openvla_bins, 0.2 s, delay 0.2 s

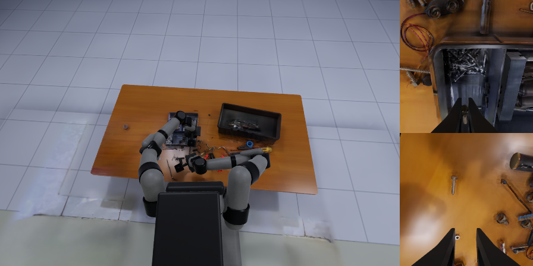R -44 199 1257, -9 39 92, -40 -86 32, 18. L -45 28 1380, 1 48 88, -100 -4 4, 6. Camera 1261, -2 -48 -87

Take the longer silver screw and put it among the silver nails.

125 130 129 127 132 130 57 128 129 129 128 128 128 0
